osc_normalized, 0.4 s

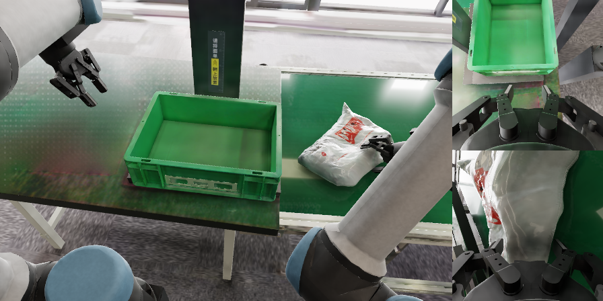R 595 -369 -26, 41 53 -74, -45 -59 -67, 84. L 403 422 268, 0 -42 -91, -100 0 0, 50. Camera -126 18 702, 67 10 -73, 16 -99 2

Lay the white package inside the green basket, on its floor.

[-0.001, -0.003, 0.008, -0.003, -0.004, 0.005, 0.19, 0.000, 0.000, 0.000, 0.000, 0.000, 0.000, -0.17]
